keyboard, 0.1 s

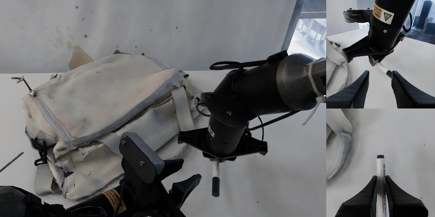R 113 387 315, 8 95 31, 98 -1 -20, 12. L 35 336 234, 76 25 60, 62 0 -79, 36. Camera 449, -1 63 78, 100 1 0

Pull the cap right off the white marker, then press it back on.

R> d3 r4 w1 e4 x12 L> d2 w2 x1
